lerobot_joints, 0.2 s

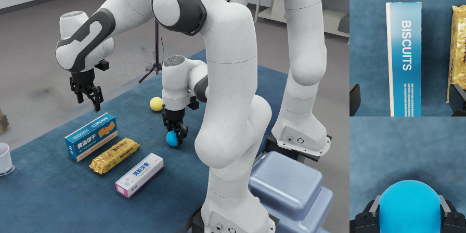R joints 18 18 24 -143 -20 158 120, 332 76 28, 0 0 -100, -96 27 0, 46. L joints 0 10 3 -122 -1 132 48, 565 276 185, 0 0 -100, -100 1 0, 85. Camera -287 849 836, 51 -63 -58, -78 -62 0
{"right_j1.pos": 17.8, "right_j2.pos": 18.2, "right_j3.pos": 23.6, "right_j4.pos": -142.8, "right_j5.pos": -20.2, "right_j6.pos": 158.2, "right_j7.pos": 119.6, "right_grip.pos": 55, "left_j1.pos": -0.2, "left_j2.pos": 9.7, "left_j3.pos": 2.9, "left_j4.pos": -121.9, "left_j5.pos": -0.7, "left_j6.pos": 131.8, "left_j7.pos": 48.4, "left_grip.pos": 100}

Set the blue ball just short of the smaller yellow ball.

{"right_j1.pos": 18.2, "right_j2.pos": 18.6, "right_j3.pos": 23.3, "right_j4.pos": -142.6, "right_j5.pos": -20.5, "right_j6.pos": 158.4, "right_j7.pos": 120.0, "right_grip.pos": 7, "left_j1.pos": -0.3, "left_j2.pos": 9.9, "left_j3.pos": 3.0, "left_j4.pos": -121.5, "left_j5.pos": -0.4, "left_j6.pos": 131.6, "left_j7.pos": 48.2, "left_grip.pos": 100}
